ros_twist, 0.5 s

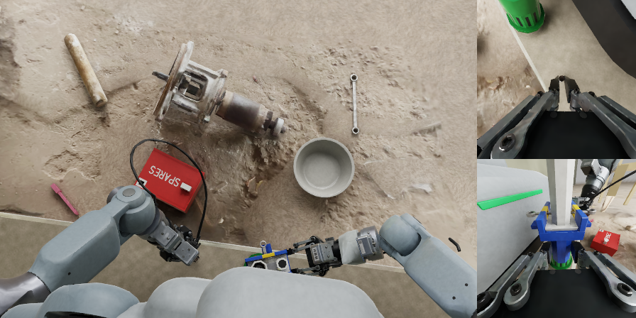R 136 -40 244, -32 88 -34, 94 35 0, 34. L 129 158 141, -25 -43 -87, -87 50 1, 10. Camera 100 44 1551, 21 3 -98, 14 -99 0

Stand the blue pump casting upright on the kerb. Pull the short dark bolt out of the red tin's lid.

right_twist: {linear: {x: 0.000, y: 0.000, z: 0.000}, angular: {x: 0.00, y: 0.00, z: 0.00}}
right_gripper: {position: 0.000}
left_twist: {linear: {x: 0.000, y: 0.000, z: -0.017}, angular: {x: 0.00, y: 0.00, z: 0.00}}
left_gripper: {position: 0.000}
